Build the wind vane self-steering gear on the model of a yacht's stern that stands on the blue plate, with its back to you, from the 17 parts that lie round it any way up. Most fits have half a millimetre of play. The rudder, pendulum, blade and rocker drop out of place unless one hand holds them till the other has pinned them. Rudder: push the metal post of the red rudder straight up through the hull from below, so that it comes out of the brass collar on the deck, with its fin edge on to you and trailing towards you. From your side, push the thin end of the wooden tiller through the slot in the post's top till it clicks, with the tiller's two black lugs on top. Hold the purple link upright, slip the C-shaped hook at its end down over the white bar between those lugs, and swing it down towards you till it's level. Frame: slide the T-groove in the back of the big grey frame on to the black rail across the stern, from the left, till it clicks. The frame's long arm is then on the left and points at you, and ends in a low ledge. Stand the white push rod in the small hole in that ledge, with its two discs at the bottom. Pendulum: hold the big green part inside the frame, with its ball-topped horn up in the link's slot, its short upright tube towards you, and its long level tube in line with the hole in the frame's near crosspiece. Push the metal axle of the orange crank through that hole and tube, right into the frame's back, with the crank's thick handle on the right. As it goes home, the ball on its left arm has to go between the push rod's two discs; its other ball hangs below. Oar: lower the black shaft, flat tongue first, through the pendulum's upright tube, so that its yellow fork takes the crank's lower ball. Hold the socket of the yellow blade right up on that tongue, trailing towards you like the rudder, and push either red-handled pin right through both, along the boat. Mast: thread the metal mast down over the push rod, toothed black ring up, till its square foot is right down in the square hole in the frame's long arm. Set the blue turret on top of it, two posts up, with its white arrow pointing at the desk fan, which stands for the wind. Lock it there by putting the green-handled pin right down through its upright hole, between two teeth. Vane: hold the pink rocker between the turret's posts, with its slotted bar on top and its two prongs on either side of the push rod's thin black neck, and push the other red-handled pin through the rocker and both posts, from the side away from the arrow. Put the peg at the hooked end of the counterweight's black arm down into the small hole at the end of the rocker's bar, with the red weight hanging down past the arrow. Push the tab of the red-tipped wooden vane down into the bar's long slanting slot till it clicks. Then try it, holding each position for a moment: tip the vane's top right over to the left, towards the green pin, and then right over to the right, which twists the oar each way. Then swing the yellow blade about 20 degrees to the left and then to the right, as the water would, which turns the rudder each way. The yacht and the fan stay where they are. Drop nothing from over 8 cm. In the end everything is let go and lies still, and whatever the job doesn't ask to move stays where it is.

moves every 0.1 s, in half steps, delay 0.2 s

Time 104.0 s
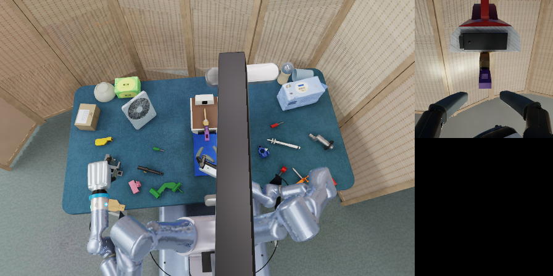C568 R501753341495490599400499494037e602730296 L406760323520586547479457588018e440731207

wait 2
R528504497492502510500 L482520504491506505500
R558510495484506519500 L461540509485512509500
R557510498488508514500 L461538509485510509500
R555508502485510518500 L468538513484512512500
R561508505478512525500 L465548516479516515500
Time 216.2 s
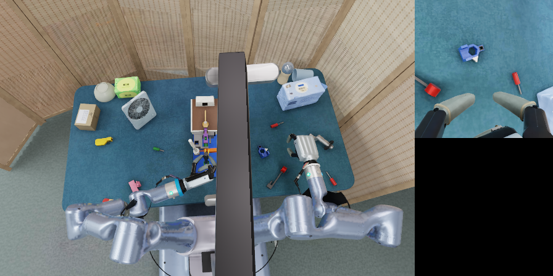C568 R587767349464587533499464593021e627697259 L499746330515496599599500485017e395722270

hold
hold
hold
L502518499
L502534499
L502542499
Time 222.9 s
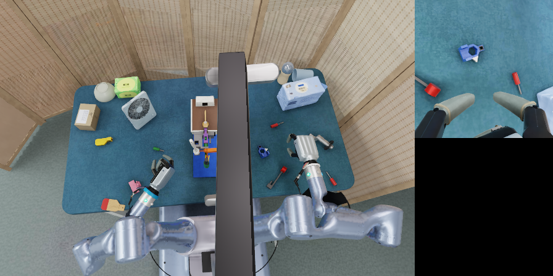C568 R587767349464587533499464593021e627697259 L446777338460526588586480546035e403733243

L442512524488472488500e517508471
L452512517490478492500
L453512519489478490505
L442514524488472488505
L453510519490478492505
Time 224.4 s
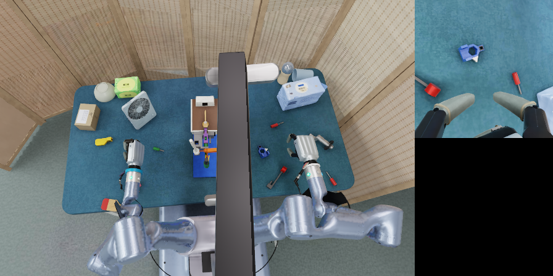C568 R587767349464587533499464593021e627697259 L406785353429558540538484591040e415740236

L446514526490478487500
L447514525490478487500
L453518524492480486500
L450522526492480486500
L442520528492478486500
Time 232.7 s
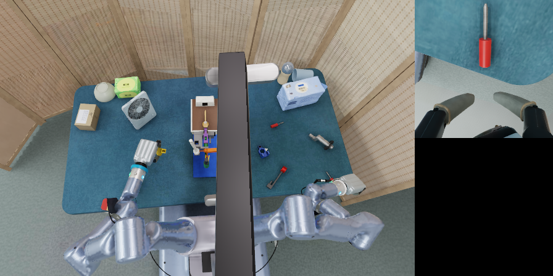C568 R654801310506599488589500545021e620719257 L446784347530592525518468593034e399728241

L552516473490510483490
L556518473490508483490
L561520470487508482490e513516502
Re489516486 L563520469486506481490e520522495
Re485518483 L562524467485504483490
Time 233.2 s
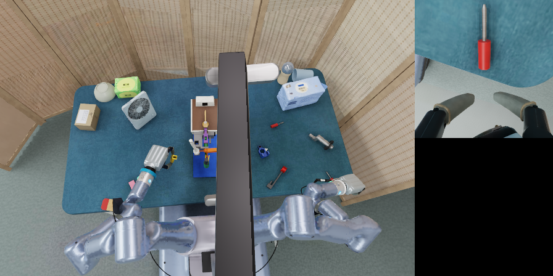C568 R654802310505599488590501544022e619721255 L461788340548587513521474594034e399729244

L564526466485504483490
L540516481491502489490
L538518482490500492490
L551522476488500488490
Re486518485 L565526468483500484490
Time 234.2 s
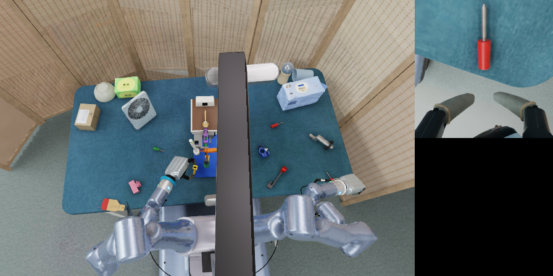C568 R654802310505599488590501544022e616725251 L485797329564576496520488597034e411739239

Re487514489 L521508492494496494490
Re487514489 L518508491495498496490
L516510492495500499490
L519510493
L516506495495498496490e502504508
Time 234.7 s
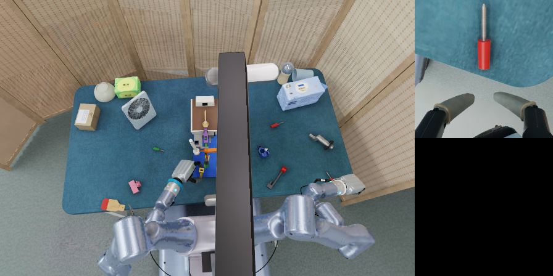C568 R654802310505599488590501544022e615726250 L493801325568573492518494598034e420743235

L511508495e490502515
L513508494496498498490
Re489512493 L511508495496498500490
Re489512493 L511504495e487500517
L508498498497498495490e479498520
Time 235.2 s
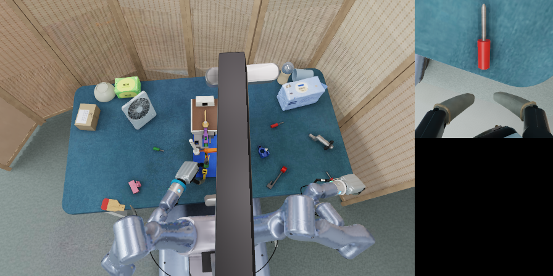C568 R654802310505599488589501545022e614727250 L496803324568573491517497598034e423745235

hold
L497502499
L497504499
L497504499
L499502498
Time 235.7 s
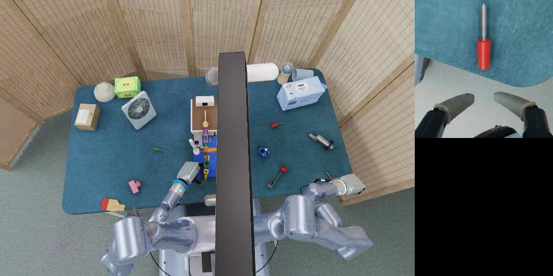C568 R654802310505599488590501544022e613728249 L498802324569571490517498599034e422745237

hold
hold
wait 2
L500506500496500500490
L498512501493498500490
L502512503491498496490
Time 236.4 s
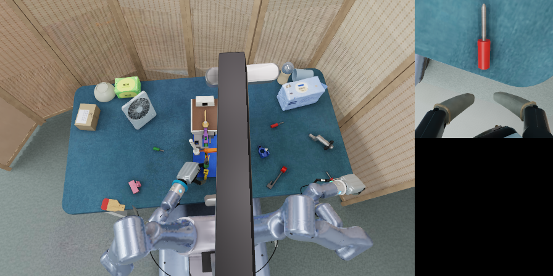C568 R654802310505599488590501545022e613728249 L497803323568572490517498599034e421745237

L500514504490498499490e472498547
L501508509491498501490e467496557
L502506511494500501490
L504502514
L502500515e489498532
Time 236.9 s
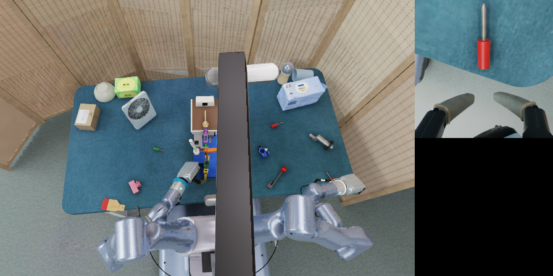C568 R654802310505599488590501545022e613728249 L497806324569571486515505599034e417745244

L497500511e489496528
L499500510504502502490
L502502511507502500490
L502500511506500499490
L503500505e500500507
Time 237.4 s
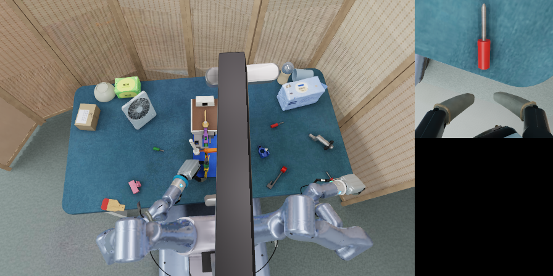C568 R654802310505599488590501545022e613728249 L498806327569571485516506599034e415744251

Le494498513
hold
hold
hold
L499498503504502502490
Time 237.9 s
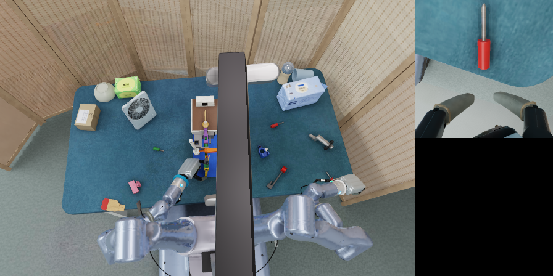C568 R654802310505599488590501545022e613728249 L498806328570571487515503599034e416745251

L499496505507502500490
L500494504
L499494503e489496516
L503490501e484492524
L500492500
L500494500
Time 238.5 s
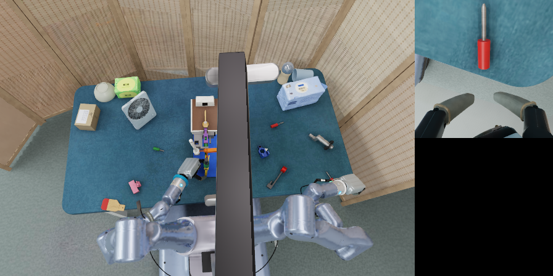C568 R654802310505599488590501545022e613728249 L498805329569571488516500599034e416745251

hold
hold
hold
L500496500
L502490499
L502488499
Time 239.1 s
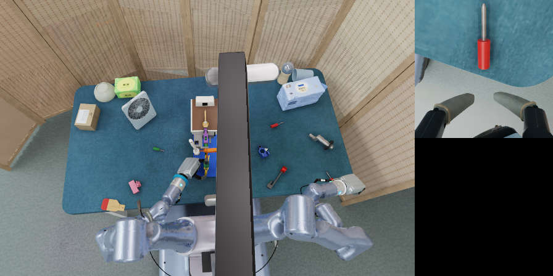C568 R654802310505599488590501545022e613728249 L498804329569571488516500599034e414744253

L500488500
L500490500e486492520
L500490500e486490523
L500494500
hold
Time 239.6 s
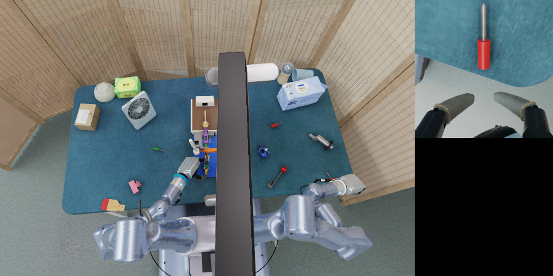C568 R654802310505599488590501545022e613728249 L498801329569571488516500599034e412743255

hold
hold
R493512516500498500507
R486522527500498500507
R481522530500498500505
R486524520
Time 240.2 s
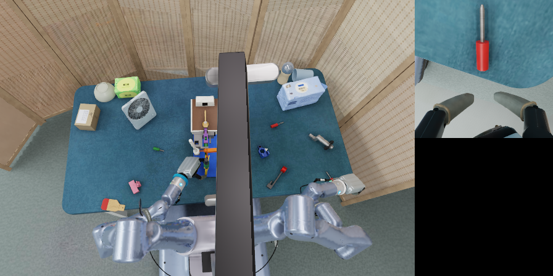C568 R654803311505599488589501545023e613729250 L498801329569571488516500599034e412742256

R493522511
R495520508
R496512505e490512499
R497510502e490510495
R500512500
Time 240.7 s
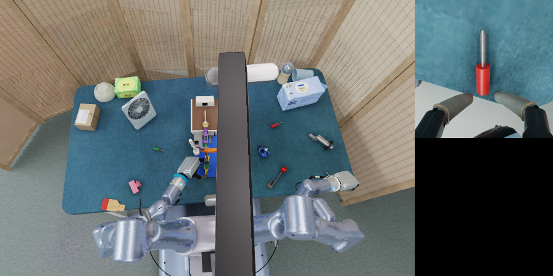C568 R652808315505599488589501545025e611733254 L498801329569571488516500599034e412742256

R501516497
R500510500
R498510501
R498510501
R498508501500498500471
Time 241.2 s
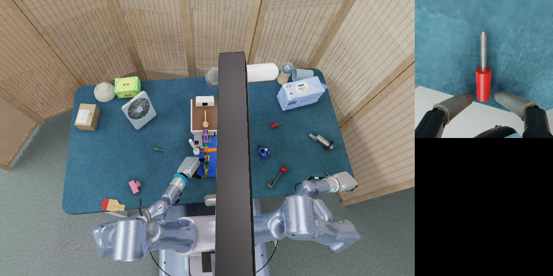C568 R652811315505599488589501545025e609735254 L498801329569571488516500599034e412742256

R497504502500498500471
R497502502500498500492
R498502501500500500492
R497502499499500503492
hold
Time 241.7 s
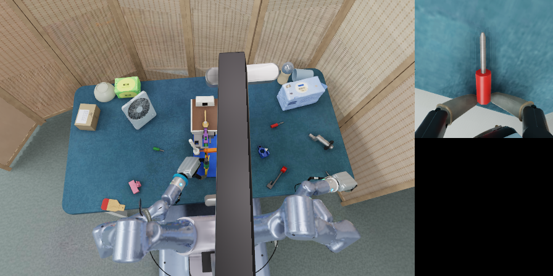C568 R652812315506599488589500546014e608735254 L498801329569571488516500599034e412742256

hold
hold
hold
R485478507497490499492
R472456515495482496492
R466446525495472491492
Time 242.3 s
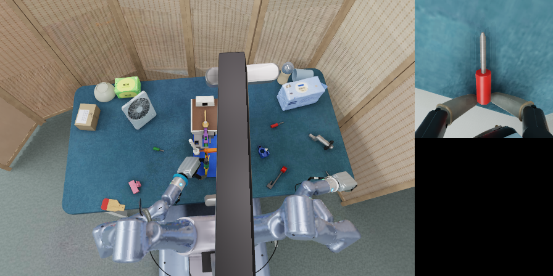C568 R651812315505599487588502547014e609734254 L498801329569571488516500599034e412742256

R464452529492466491492
R464460529491464489492
R467462530493464488492
R468468529493464488492
R468470529492464486492e509486495
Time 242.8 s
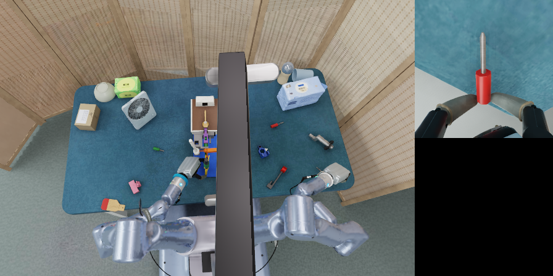C568 R641802321515597483572501569014e613729252 L498801329569571488516500599034e412742256

R468472529492464486492e507488496
R467474530494466487492
R470476528493466485492
R470478528492464484492
R468476529494464483492
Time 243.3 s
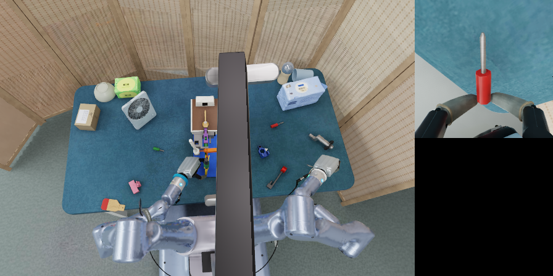C568 R632796328531594482547501588014e616725251 L498801329569571488516500599034e412742256

R468476529494464483492
R468478529496464482492
R470478528496464482492
R468480524495466480492
R468478524496466479492e507488503
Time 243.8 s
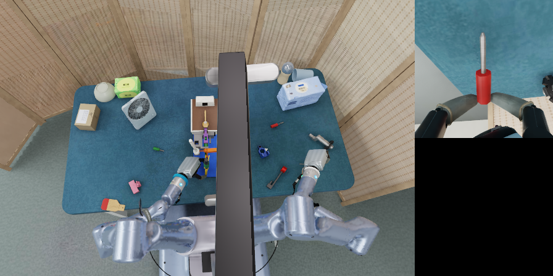C568 R624791334549587489518502598014e619721254 L498801329569571488516500599034e412742256

R467480522497466480492e505488501
R469482521497466480492
R470482520496466479492
R467482522498466478492
R466482521500466477492
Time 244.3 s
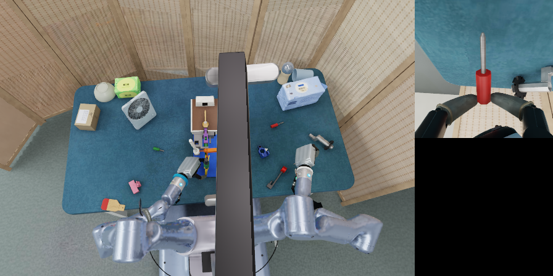C568 R616787339565576502489507599014e621717255 L498801329569571488516500599034e412742256

R466482518500466477492
R468482517500468477492
R468482517500468477492
R481488511502480487492
R485490509502482487492e502494499
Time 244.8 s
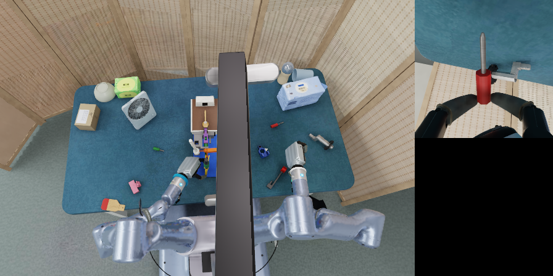C568 R608784343574564519465512593014e623714258 L498801329569571488516500599034e412742256

R482490509501480483492
R479490508501482486492
R490492506502490492492
R491492508503490493492
R488492507502488492492
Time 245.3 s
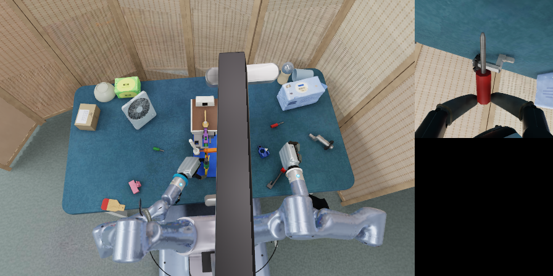C568 R602782345577554533451518585014e624712260 L498801329569571488516500599034e412742256

R487492506501488490492
R487490506503488489492
R485490507504486491492
R490492506503490493492
R498496504501496495492
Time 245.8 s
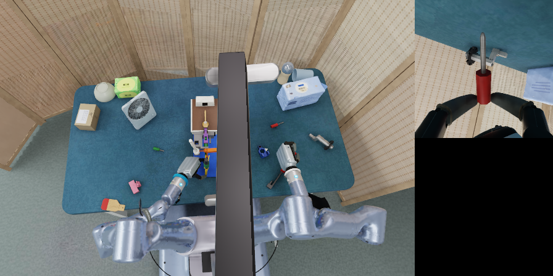C568 R599781346577549541444521580014e624711261 L498801329569571488516500599034e412742256

R500496504
R499496503
R498496504
R498496504
R499496503
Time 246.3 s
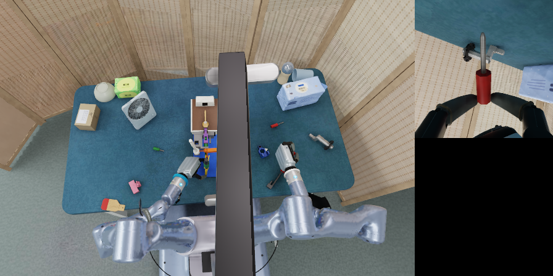C568 R598781346577546543442523579014e624710261 L498801329569571488516500599034e412742256

hold
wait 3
R486496504502486492492
R471492506503474482492
R465492505502468476492
R464492503502468476492
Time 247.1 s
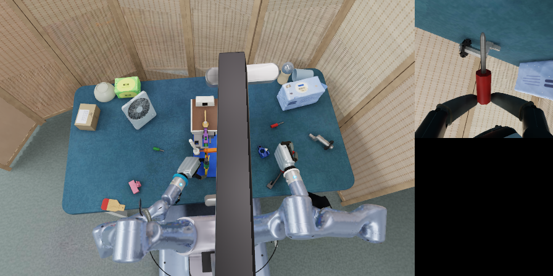C568 R596779347576543549438524575014e625709262 L498801329569571488516500599034e412742256

R466494502503468475492
R466494502503470475492
R467496499504470476492
R466496497505470478492
R467496496506468475492
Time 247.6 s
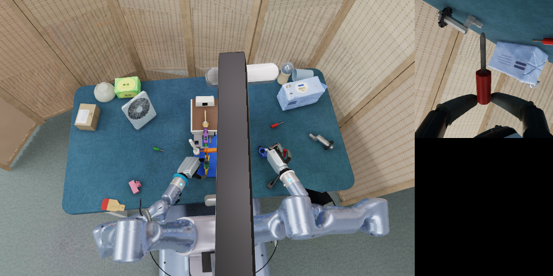C568 R586777349567525570426536557014e626706267 L498801329569571488516500599034e412742256

R466496497506468475492
R466498495506470475492
R465500493506470475492e501488506
R467500492507470477492
R470498493507470477492
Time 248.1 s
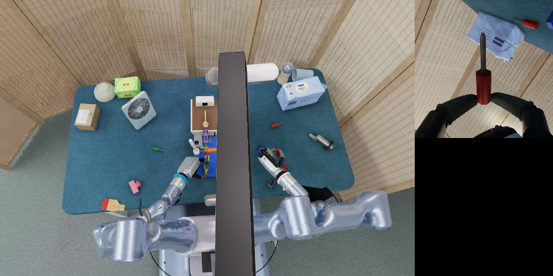C568 R576775348548508587422549539014e626703271 L498801329569571488516500599034e412742256

R469500491509468476492
R468502489509468476492
R469502488509470476492
R469502488508470479492
R470504485508468479492
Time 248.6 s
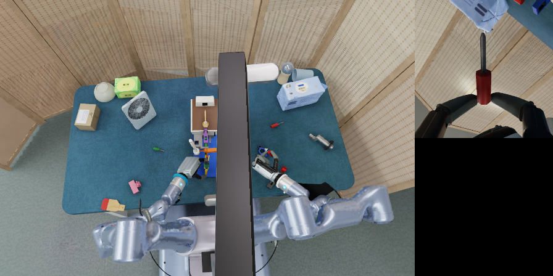C568 R567775345523493597425562522014e626700275 L498801329569571488516500599034e412742256

R472504484510468478492
R471506483510468478492
R471506483510468478492
R472508482510468478492e498488513
R475508482511470479492e497490511
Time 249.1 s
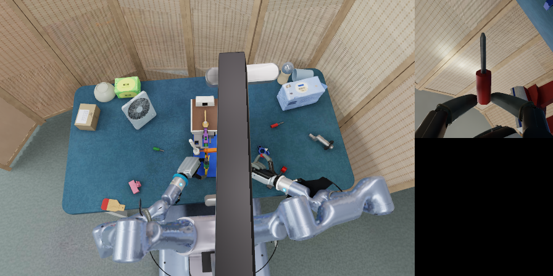C568 R558775341492483598434574508014e625696281 L498801329569571488516500599034e412742256

R477508481513470478492
R476508480511468479492
R487508487504480488492
R489506490505484490492
R487506487508480486492
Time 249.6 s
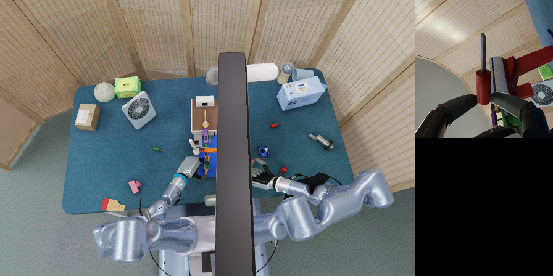C568 R551776336464478591446584499014e624693285 L498801329569571488516500599034e412742256

R487506487506480487492
R493504492503490493492
R495504491503492493492
R494506490503488493492
R492504491505486492492
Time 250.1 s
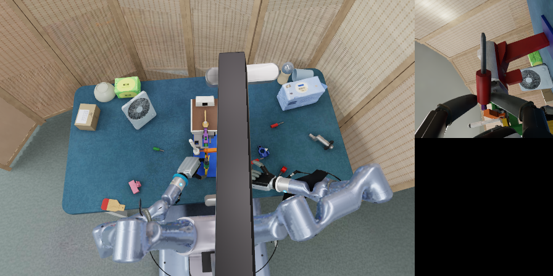C568 R548777334451477584453588496014e623692288 L498801329569571488516500599034e412742256

R493504492505488492492
R495506491505488492492
R496504493504492495492
R501504497
R503502501
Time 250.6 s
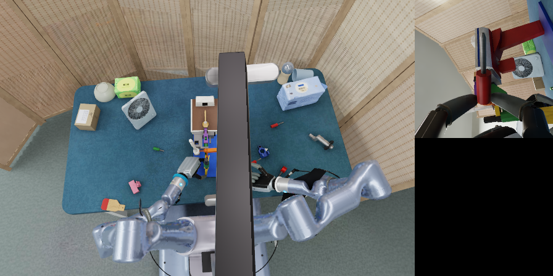C568 R545778331440477577459591495014e622691291 L498801329569571488516500599034e412742256

hold
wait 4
R483510484498488497492
R466518467496476493492
R450520460498466492492
R443518460499462491492
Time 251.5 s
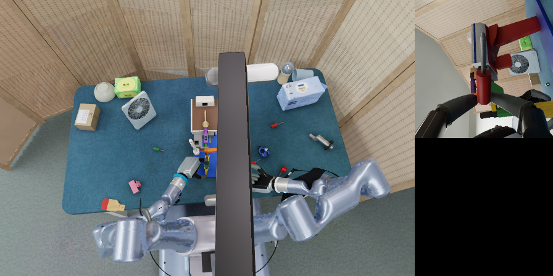C568 R543780329436479574461592492014e620690293 L498801329569571488516500599034e412742256

R440516464502460487492
R443514467505462485492
R441510468508462486492
R440512466508462486492
R438512467511464487492
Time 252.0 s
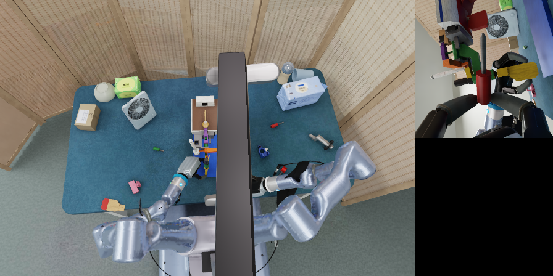C568 R529783320414486549475595484014e611689306 L498801329569571488516500599034e412742256

R437510466512464486492
R433508466515468486492
R429508468516470488492
R450506476509480492492
R452506482509482495492
